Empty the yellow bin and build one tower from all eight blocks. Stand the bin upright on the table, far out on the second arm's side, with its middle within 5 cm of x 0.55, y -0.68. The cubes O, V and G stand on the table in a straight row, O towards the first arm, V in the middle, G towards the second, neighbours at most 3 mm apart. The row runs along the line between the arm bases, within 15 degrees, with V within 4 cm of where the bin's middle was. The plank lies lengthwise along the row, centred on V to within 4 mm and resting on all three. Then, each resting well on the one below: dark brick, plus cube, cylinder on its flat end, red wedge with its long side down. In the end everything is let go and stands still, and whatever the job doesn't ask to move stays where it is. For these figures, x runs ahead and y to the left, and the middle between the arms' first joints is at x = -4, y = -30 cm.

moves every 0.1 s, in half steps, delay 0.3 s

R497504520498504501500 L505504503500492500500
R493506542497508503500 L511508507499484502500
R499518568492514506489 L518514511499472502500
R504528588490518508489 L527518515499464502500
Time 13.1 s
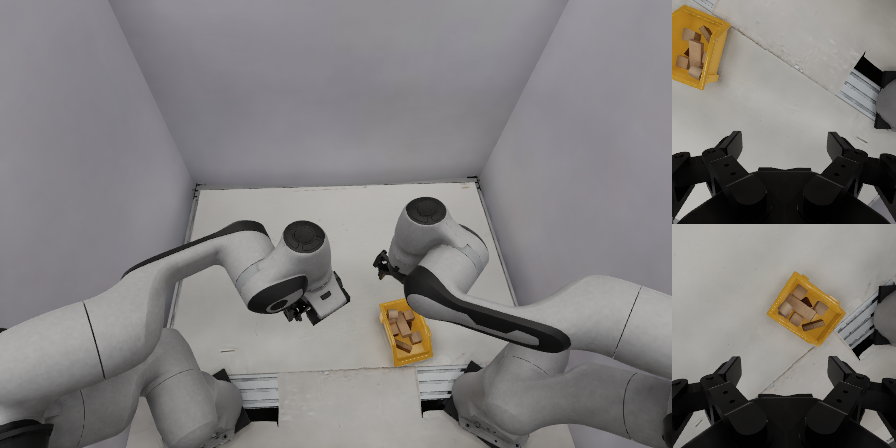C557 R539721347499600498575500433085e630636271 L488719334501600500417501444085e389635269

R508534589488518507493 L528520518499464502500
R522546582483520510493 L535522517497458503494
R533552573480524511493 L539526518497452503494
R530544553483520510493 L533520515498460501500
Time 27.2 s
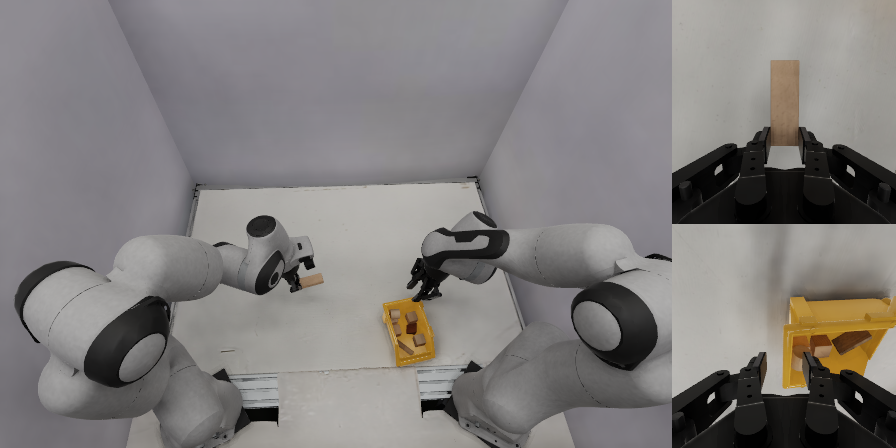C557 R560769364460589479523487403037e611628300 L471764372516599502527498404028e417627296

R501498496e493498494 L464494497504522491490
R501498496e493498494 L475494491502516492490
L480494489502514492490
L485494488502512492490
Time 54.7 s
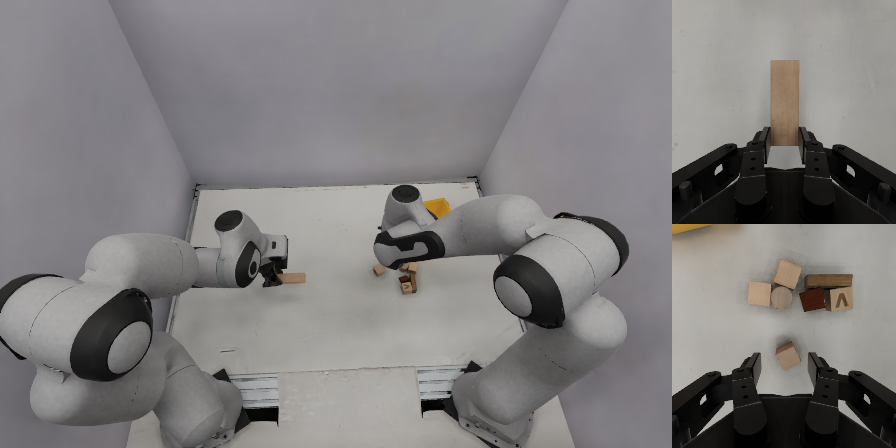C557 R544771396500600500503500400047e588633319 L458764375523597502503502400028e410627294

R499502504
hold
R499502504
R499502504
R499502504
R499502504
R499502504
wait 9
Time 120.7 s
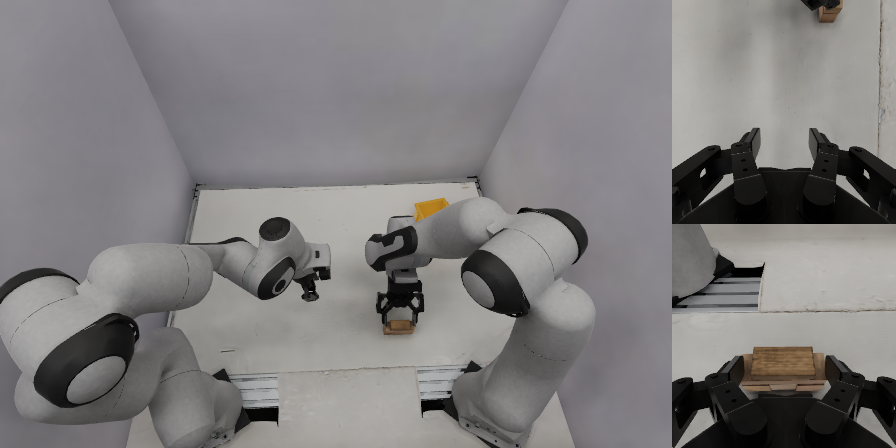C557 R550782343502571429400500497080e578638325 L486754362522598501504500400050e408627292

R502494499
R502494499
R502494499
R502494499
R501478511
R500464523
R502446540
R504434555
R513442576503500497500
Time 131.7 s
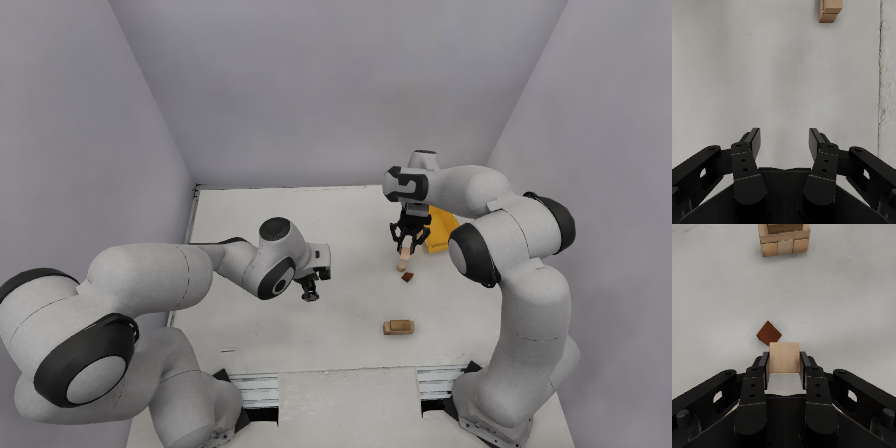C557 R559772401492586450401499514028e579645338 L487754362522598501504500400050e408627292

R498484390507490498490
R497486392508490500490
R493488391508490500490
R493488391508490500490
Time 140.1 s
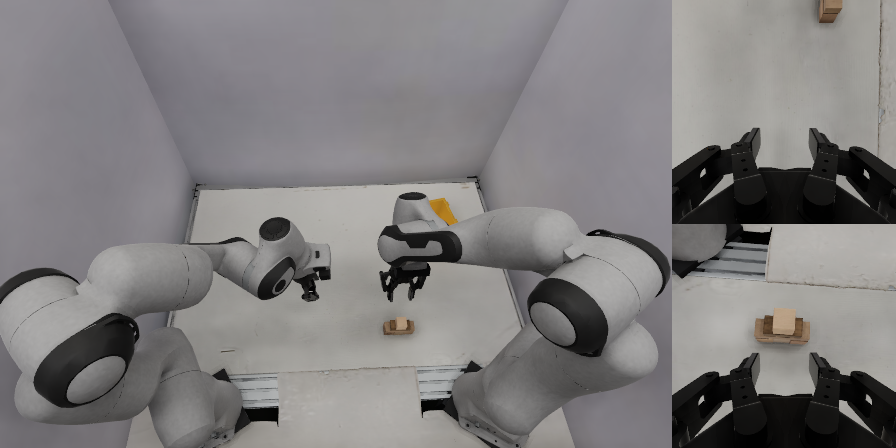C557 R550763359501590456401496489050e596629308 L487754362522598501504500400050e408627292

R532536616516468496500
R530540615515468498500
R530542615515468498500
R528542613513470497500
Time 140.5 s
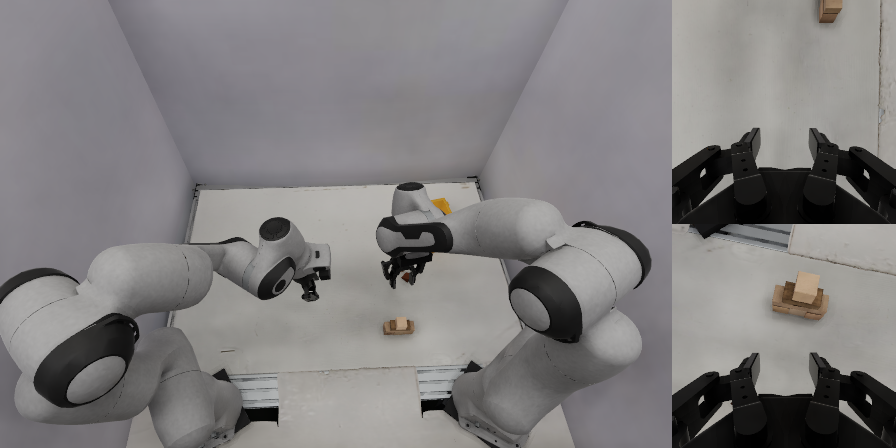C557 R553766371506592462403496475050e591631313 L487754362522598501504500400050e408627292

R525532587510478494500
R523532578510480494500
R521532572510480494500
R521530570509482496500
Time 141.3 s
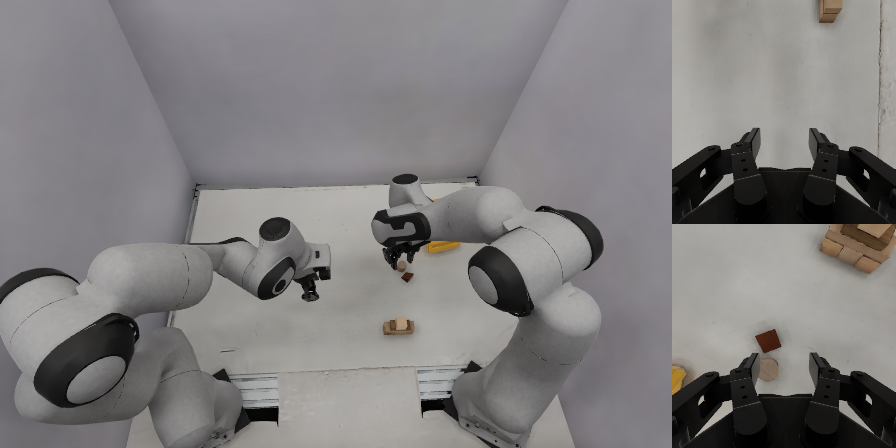C557 R556776393510596473411497455050e581637325 L487754362522598501504500400050e408627292

R515518529503492495500
R514518524503494497500
R515520522503496497500
R515520522503496497500
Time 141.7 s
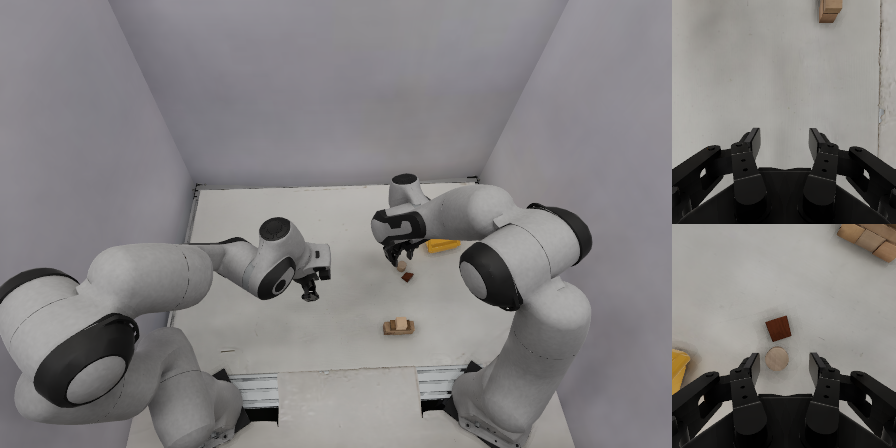C557 R557779397511596476413498451050e579639327 L487754362522598501504500400050e408627292

R513518522
R510514519
R508508519
R506504518
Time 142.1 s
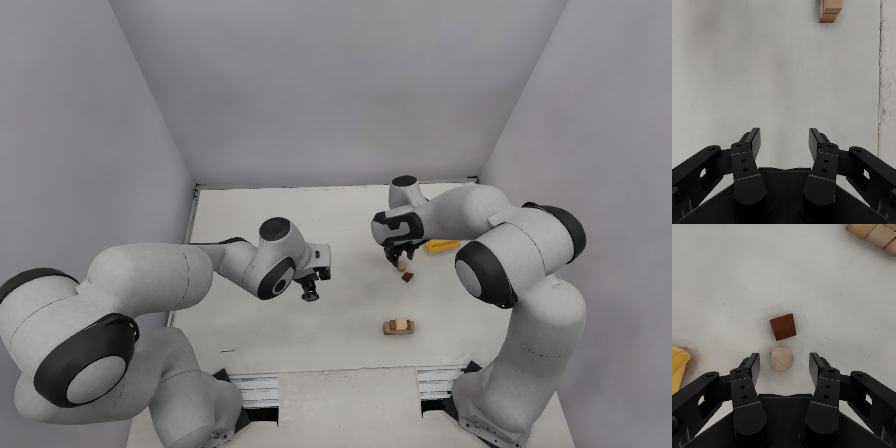C557 R558781398512596476414499450050e577640329 L487754362522598501504500400050e408627292

R504502518
R504500518
R505500514
R504502509
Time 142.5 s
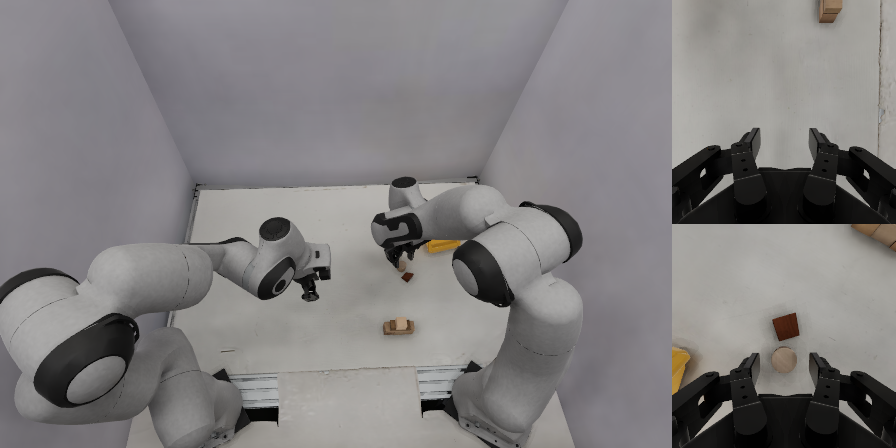C557 R559783398513596477414499449050e577641330 L487754362522598501504500400050e408627292

R503502505
hold
hold
hold
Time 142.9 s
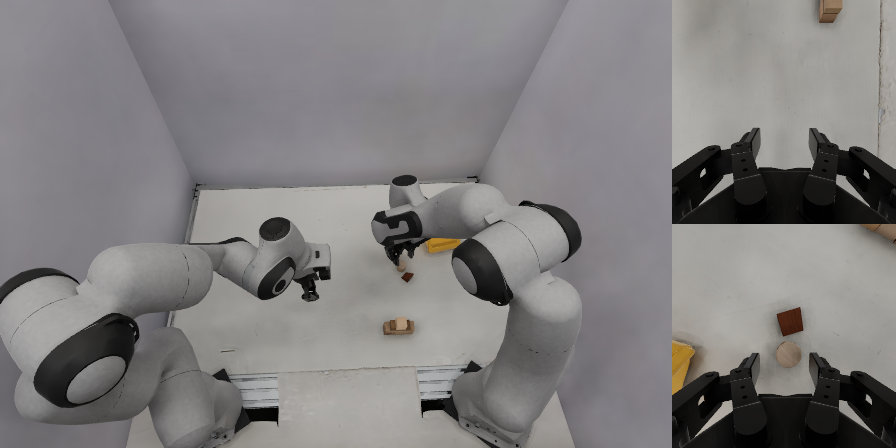C557 R559783400513597477414499449050e577641330 L487754362522598501504500400050e408627292

hold
hold
hold
R495500497
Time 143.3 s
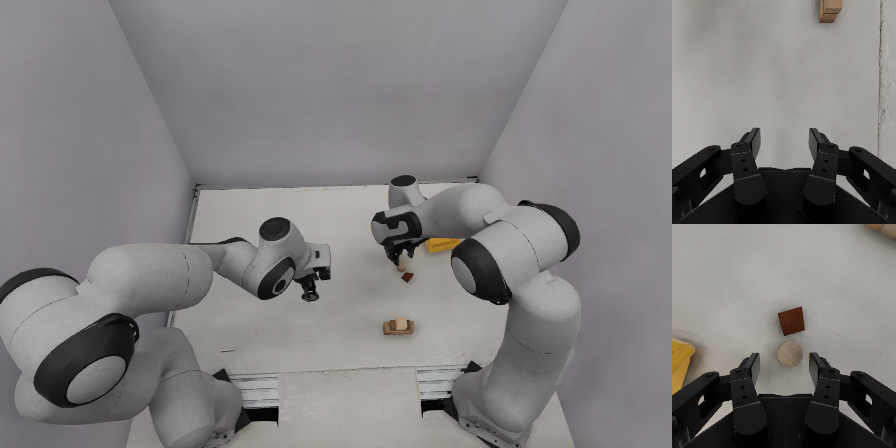C557 R559783400514596477415500448050e576641331 L487754362522598501504500400050e408627292

R489504495
R489504495
R491504496
R495512495
R498518493
R500524494
R500522492
R500522492
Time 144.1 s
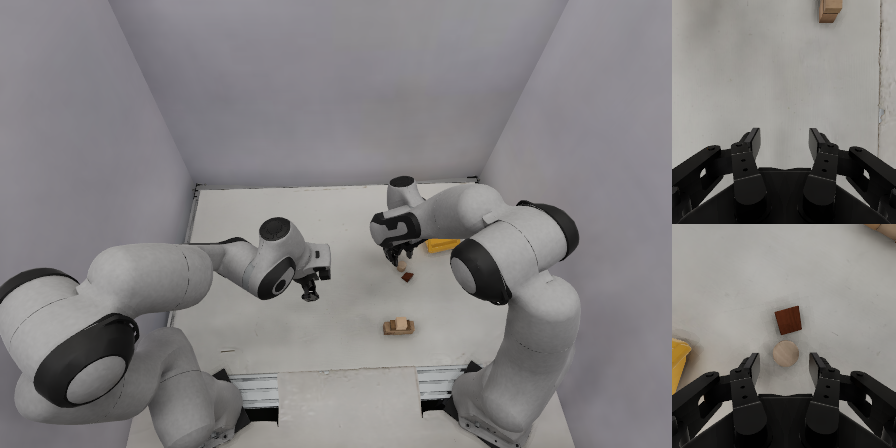C557 R558784400514596478415500448050e576642331 L487754362522598501504500400050e408627292

R501520490
R499520489
R499520489
R499514489
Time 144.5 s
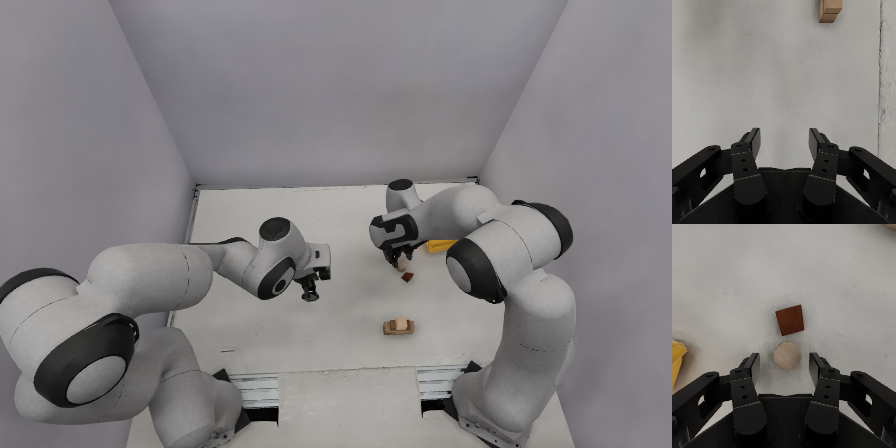C557 R559787400515596478415501447050e575643332 L487754362522598501504500400050e408627292

R497510489
R497504489
R496502491501504504500
R496502491501504504500
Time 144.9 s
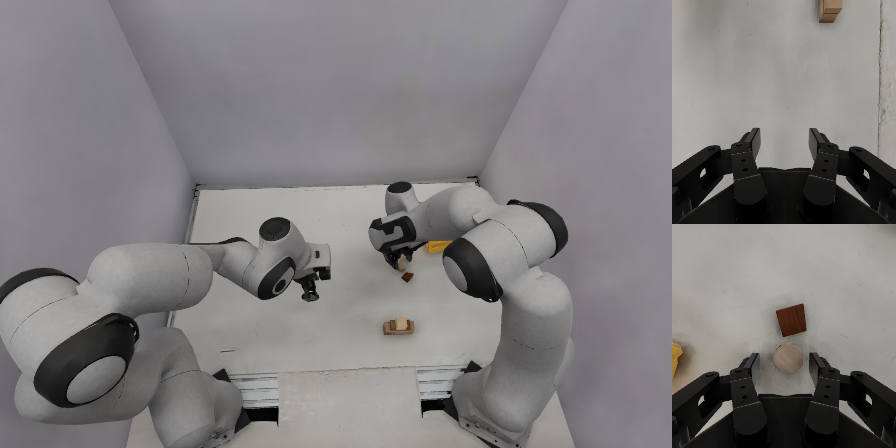C557 R559789400516596478415502447050e574644333 L487754362522598501504500400050e408627292

R496500491
R498498491
R498496493
R499494496
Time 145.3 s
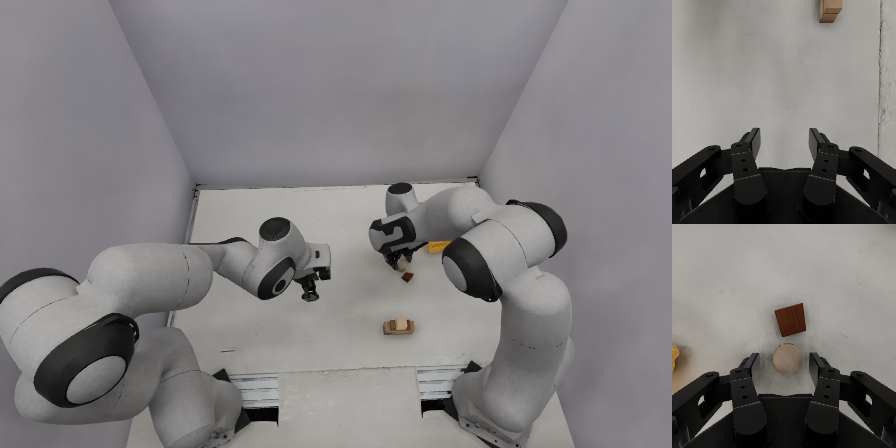C557 R559790399515596478415501448050e574644333 L487754362522598501504500400050e408627292

R499494498
R499494498
R498496499
hold
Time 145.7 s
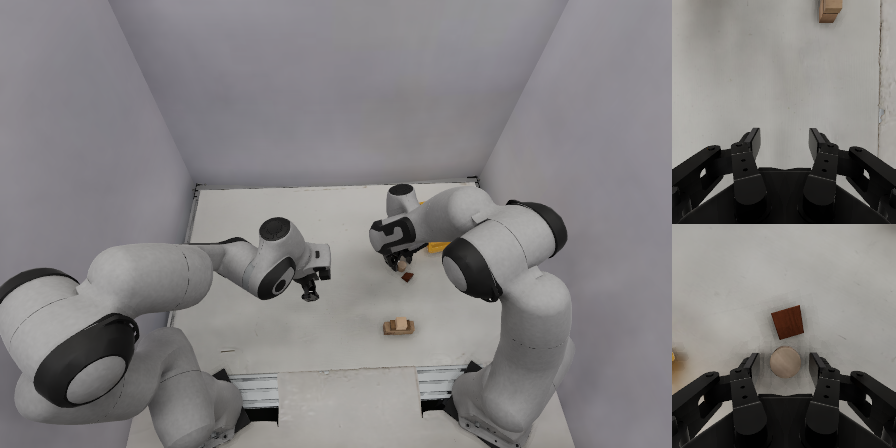C557 R559790398514597478414501449050e574644333 L487754362522598501504500400050e408627292

hold
hold
hold
R502502501498500499460
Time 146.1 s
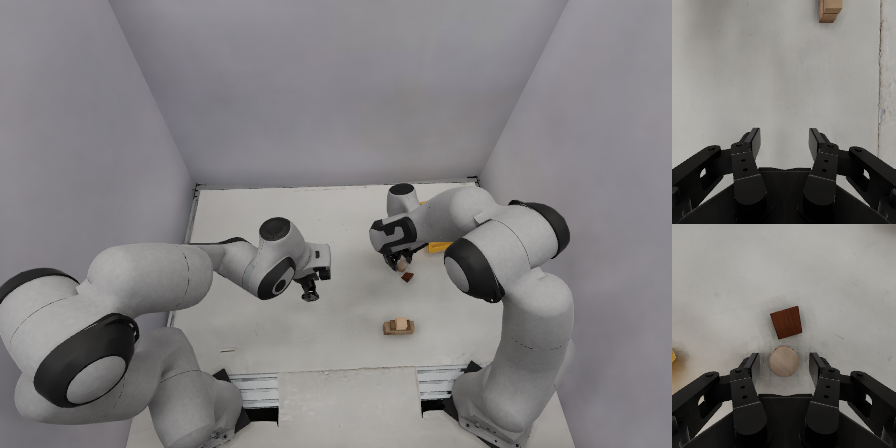C557 R558789398513597478414500449050e574643333 L487754362522598501504500400050e408627292

R500500500498500499460
R500500500498500499460
R502500501498500499463
R502502501498500499472
R502502501498500499472
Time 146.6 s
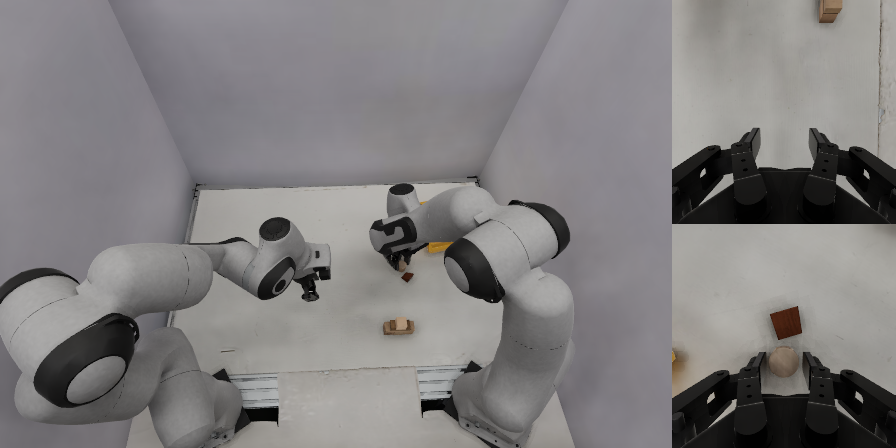C557 R558789398513597478414500449033e574643333 L487754362522598501504500400050e408627292

R502502501498500499472
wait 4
R502478501
R501456502
R500422500
R499392498
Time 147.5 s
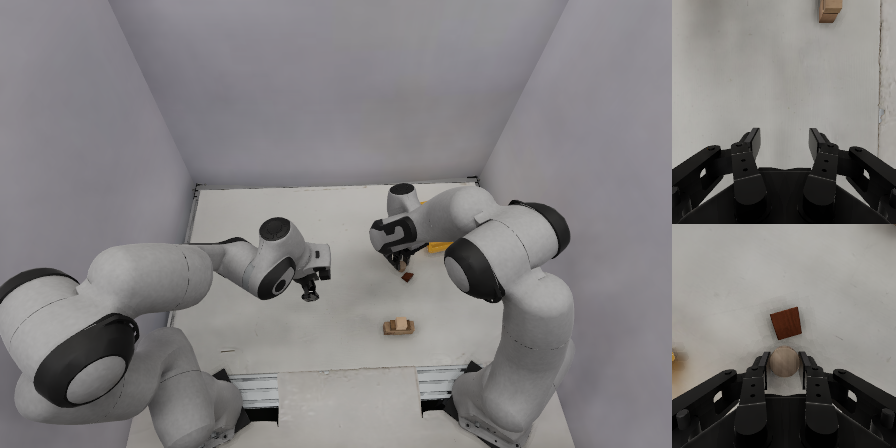C557 R558789398513597478414500448028e574643332 L487754362522598501504500400050e408627292

R496380462504488499490
R492380428505478497490
R489400400505474497490
R491424384505474497490
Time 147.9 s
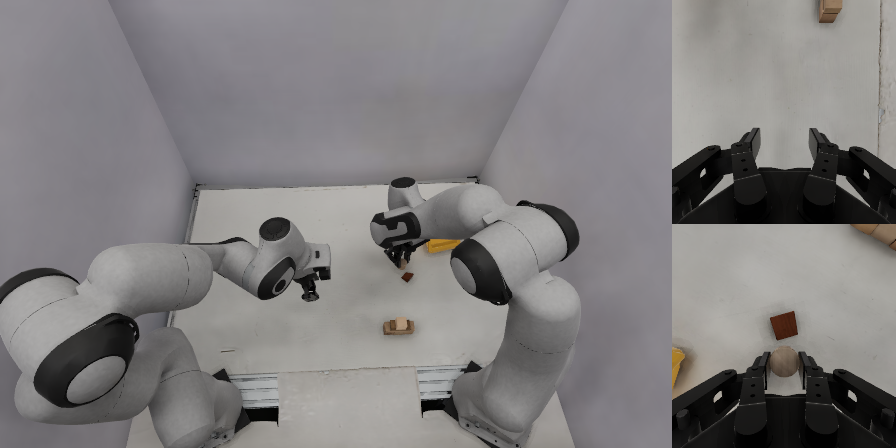C557 R558782398512596475415498448028e577641329 L487754362522598501504500400050e408627292

R493440383507476498490
R502460412507482498490
R501464416507482498490
R500466413507480498490
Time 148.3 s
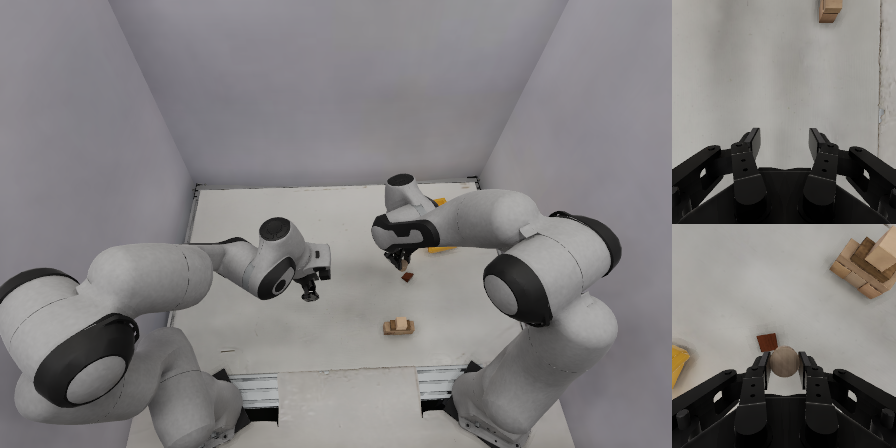C557 R555769387516596477422498438028e586633318 L487754362522598501504500400050e408627292

R496464404507478498490
R495470422507482498490
R495468418508482500490
R497470417508480500490
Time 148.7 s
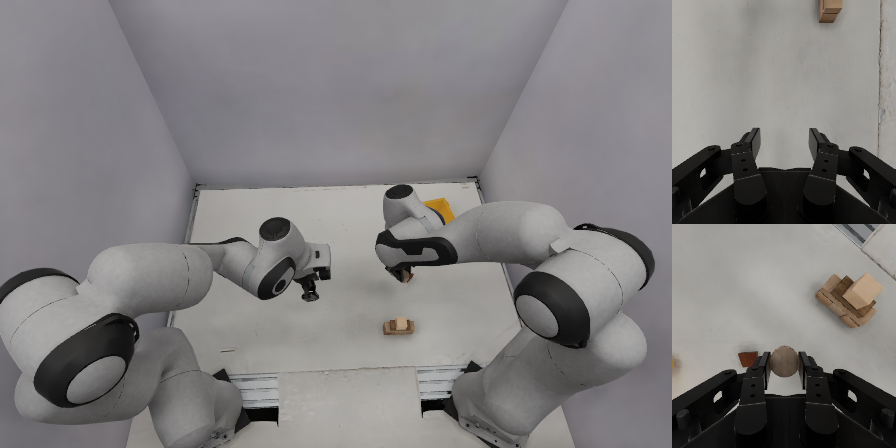C557 R554764376518596478429497430028e593630310 L487754362522598501504500400050e408627292

R496468406509478498490
R499474423509482498490
R498478419509480498490
R499484423508480500490
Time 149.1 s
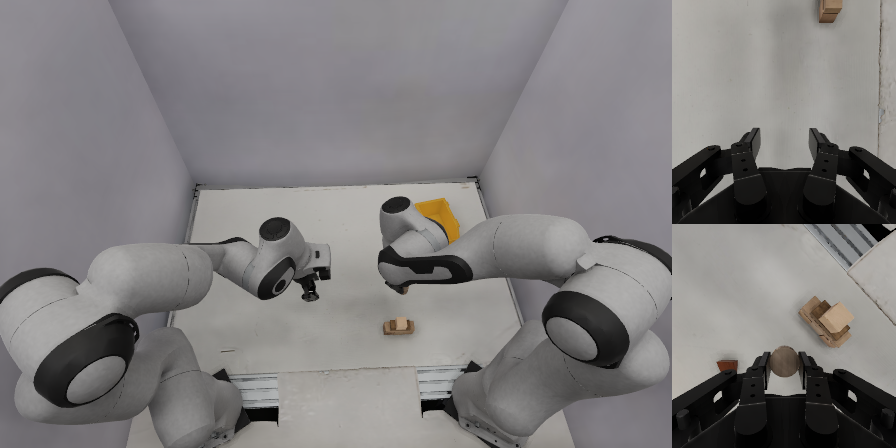C557 R552761364519596480437497423028e600628303 L487754362522598501504500400050e408627292

R499488423509480498490
R501490434509484498490
R503502447509488498490
R506510462509490498490
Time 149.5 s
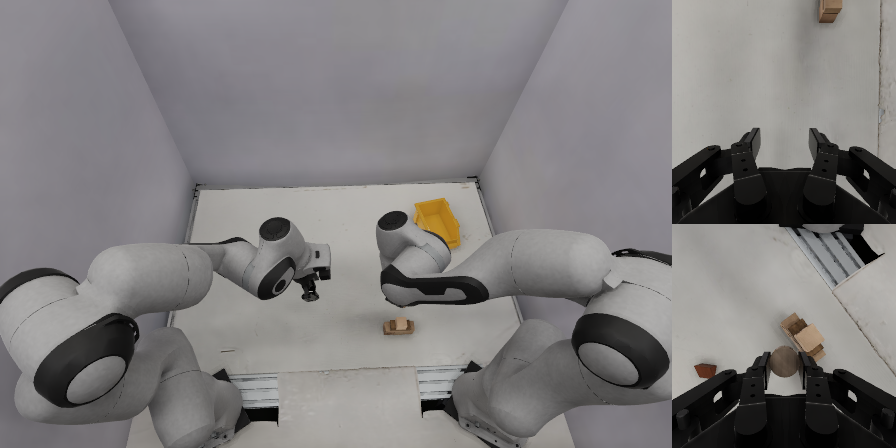C557 R550759353521596482445497417028e606628297 L487754362522598501504500400050e408627292

R506516470508492500490
R503516480510494501490
R501518488510496501490
R499520496512498503490
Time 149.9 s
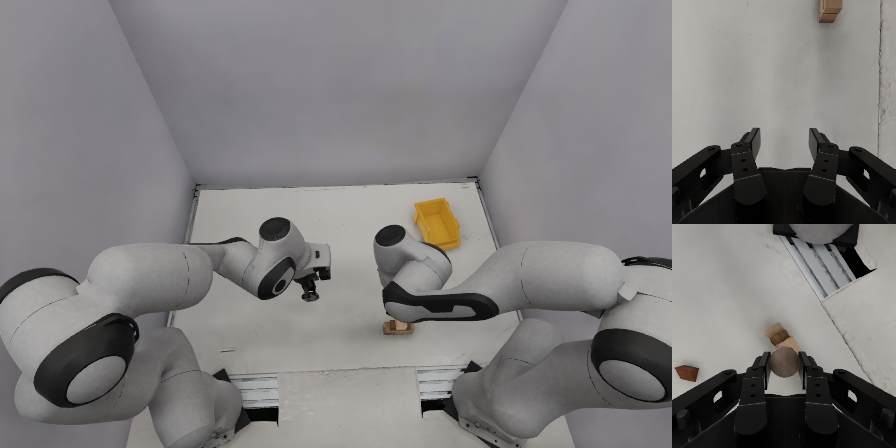C557 R550759345523596483451496413028e610628294 L487754362522598501504500400050e408627292

R498522499512498503490
R498524501510500501490
R498526501510500501490
R497522503510500501490
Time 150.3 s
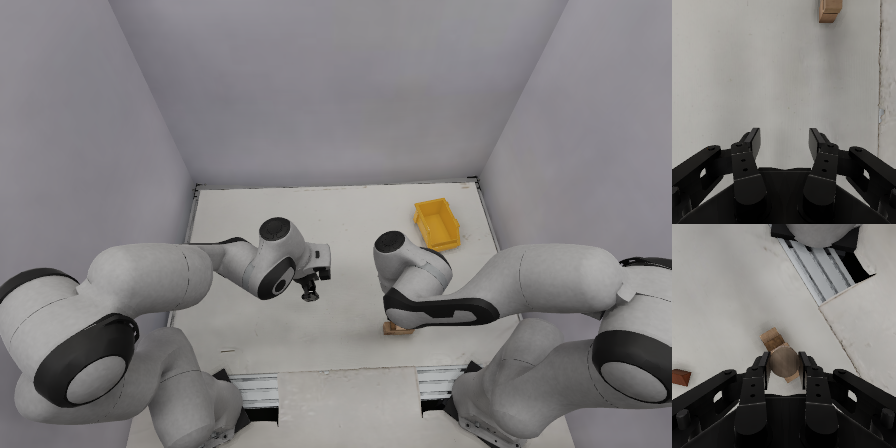C557 R550761343523596483452496412028e610628294 L487754362522598501504500400050e408627292

R497518503510500501490
R497514505510500501490
R497510505510500501490
R497510505510500501490
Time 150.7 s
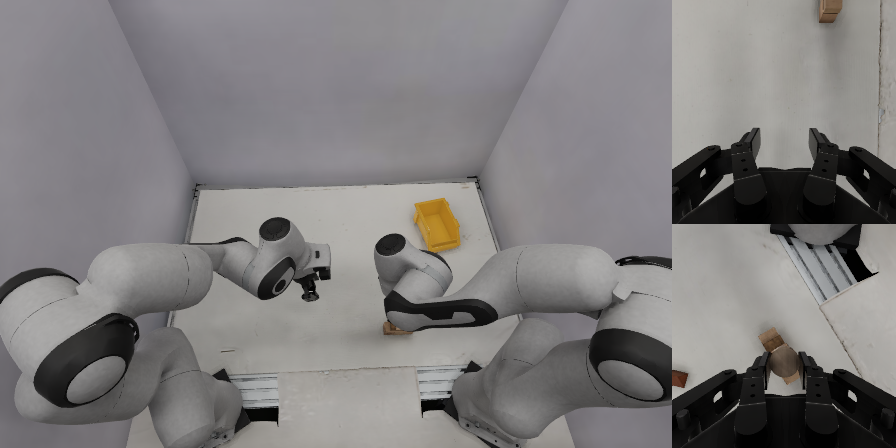C557 R550763343523596483452496412028e609628294 L487754362522598501504500400050e408627292

R498508501508500500490
R498506499
hold
hold
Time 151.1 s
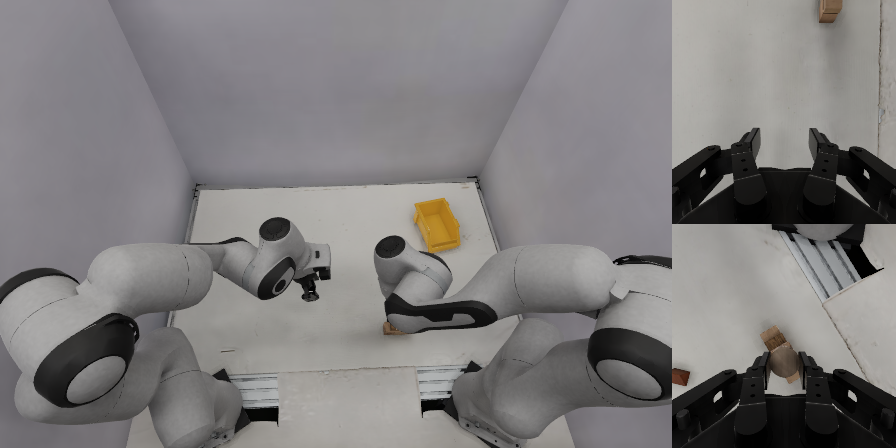C557 R550764343523596486452499412028e609628295 L487754362522598501504500400050e408627292

hold
hold
hold
R501502502
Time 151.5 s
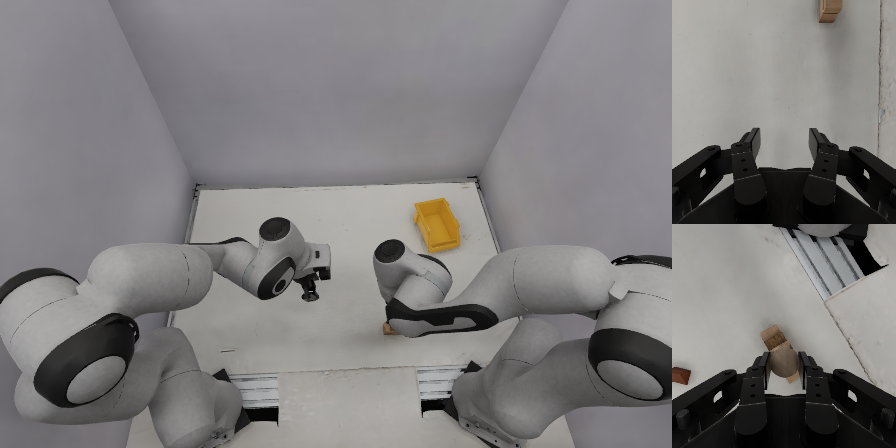C557 R550765343523596488452500412028e608628295 L487754362522598501504500400050e408627292

R501508504
R501508504
R503508505
R503506505
R503504503
R503504503
R503504503
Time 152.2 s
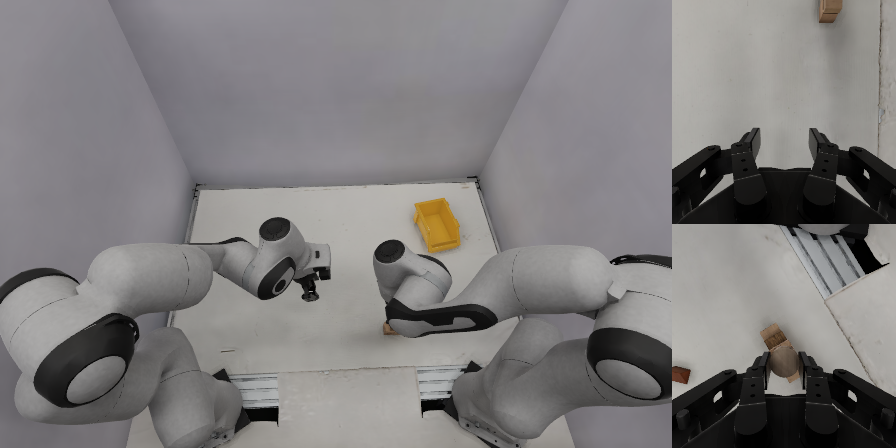C557 R550765343523597488452500412028e608628295 L487754362522598501504500400050e408627292

R503502503
R501502502
hold
hold
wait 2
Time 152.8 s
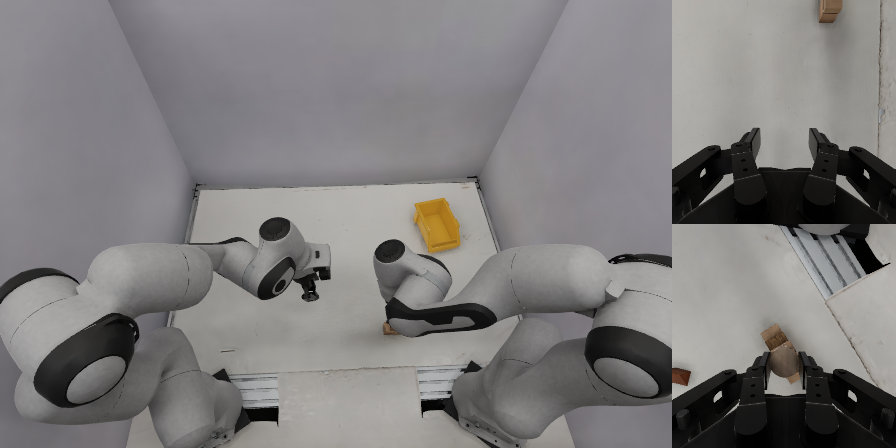C557 R550766343523596488452500412028e608628295 L487754362522598501504500400050e408627292

R499498502500498500522
R499498502500498500522
R499498502500498500522
R499498502500498500514
R499498502499498502506
hold
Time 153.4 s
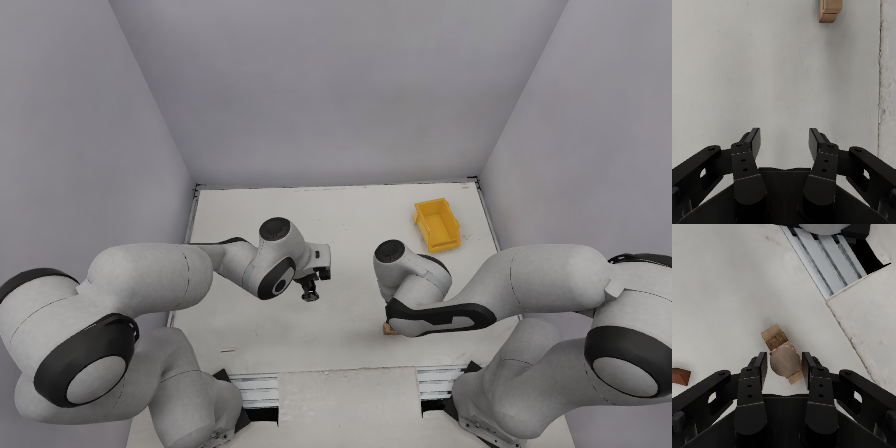C557 R550766343523596488452500412040e608628295 L487754362522598501504500400050e408627292

hold
hold
hold
hold
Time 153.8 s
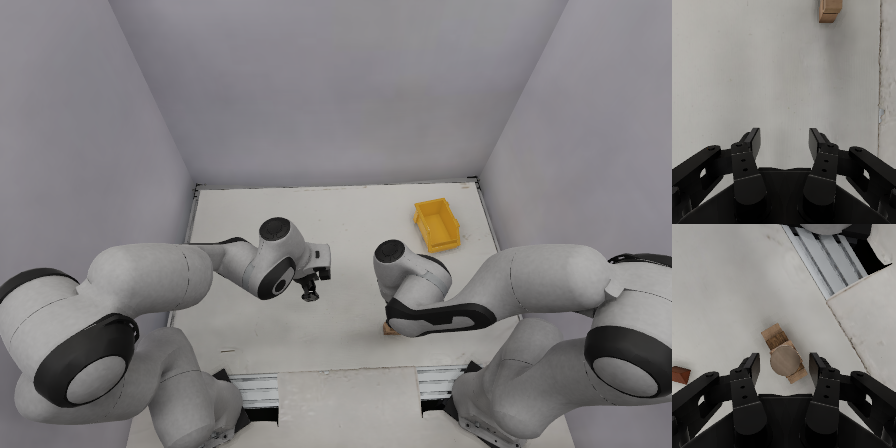C557 R550766344523597488453500412050e608628295 L487754362522598501504500400050e408627292

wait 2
R494478500
R489458503
R488436515498502501500
R490422522
R500436546492502508500
R512456565486502513500
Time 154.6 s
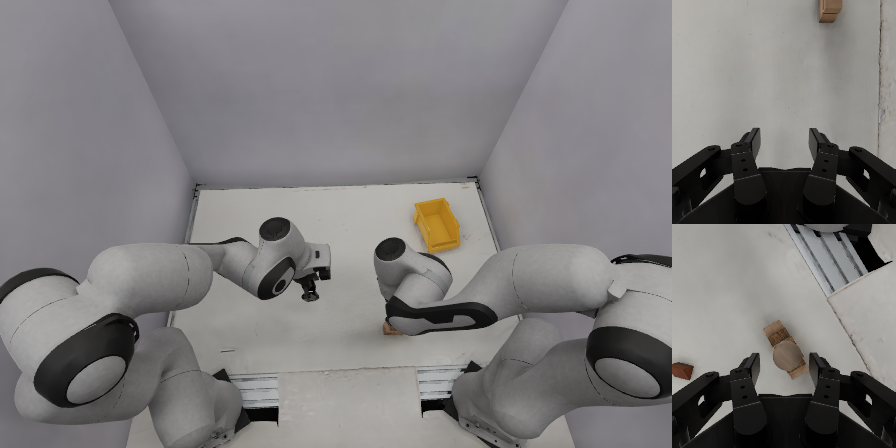C557 R549764345522597489453500412050e609628295 L487754362522598501504500400050e408627292

R522478574484504514500
R527494577479504515500
R523506578479504517500
R520514582479504517500
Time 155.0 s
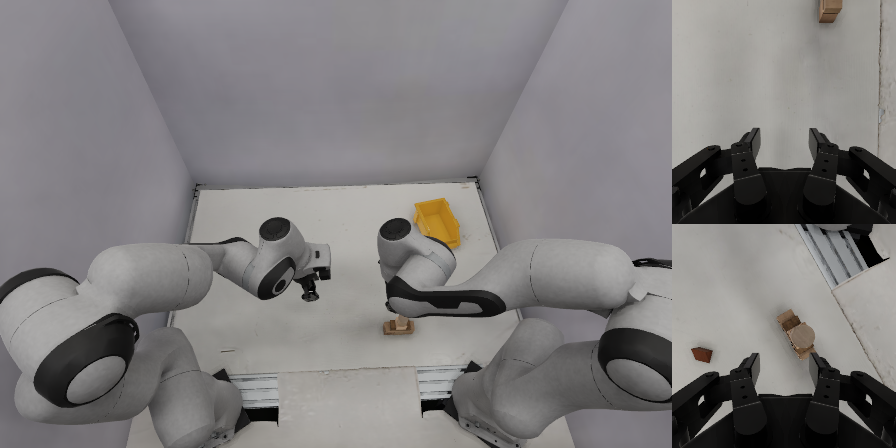C557 R548755353517598488453497412050e612628294 L487754362522598501504500400050e408627292

R510514558485502511500
R508524558493504519500
R506532557501504529500
R513544559508506539500
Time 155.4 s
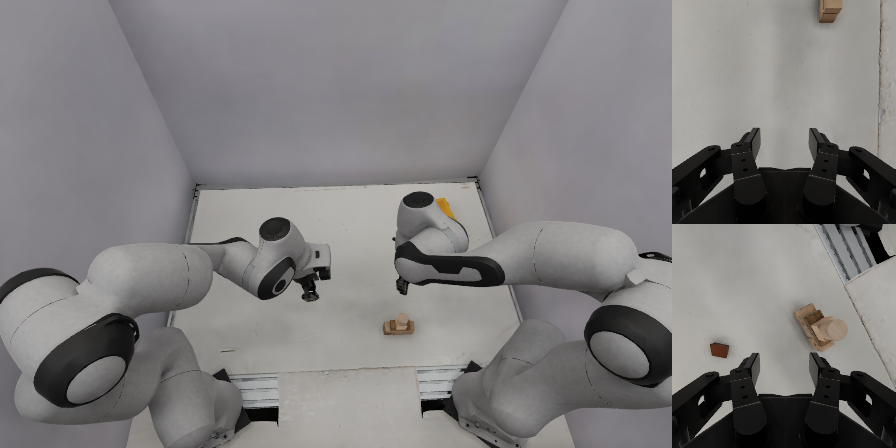C557 R554754366506598480452485413050e612628298 L487754362522598501504500400050e408627292

R526550560511508544500
R533558554515510547500
R533562548515510547500
R532564545515510547500
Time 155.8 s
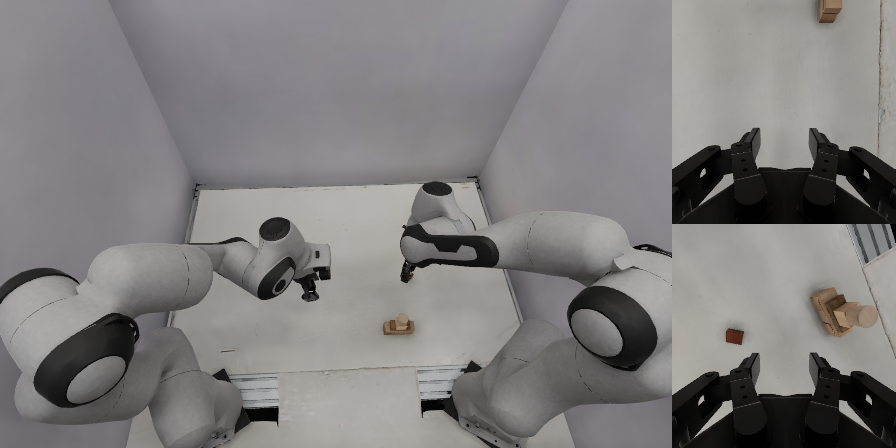C557 R556758376491598482454480414050e609628302 L487754362522598501504500400050e408627292

R529566547515508545500
R525564538519510538500
R523562529523512529500
R517554515529518516500
